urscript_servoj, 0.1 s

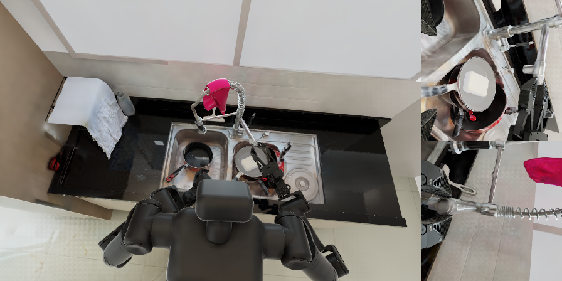R joints 23 -39 11 -114 -19 -16 3, 446 -173 203, 87 49 2, 48 -86 18, 27. L joints 21 33 -30 -158 24 62 16, 282 -3 145, 63 -53 -57, -64 -76 1, 95. Camera -28 30 1258, 41 2 -91, 8 -100 2
servoj([0.4050, -0.6888, 0.1852, -1.9957, -0.3234, -0.2871, 0.0476]) # right
rq_move(182) # right
servoj([0.3630, 0.5771, -0.5165, -2.7489, 0.4223, 1.0805, 0.2817]) # left
rq_move(0) # left

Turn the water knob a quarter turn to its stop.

servoj([0.4062, -0.6891, 0.1850, -1.9982, -0.3213, -0.2846, 0.0447]) # right
rq_move(121) # right
rq_move(1) # left
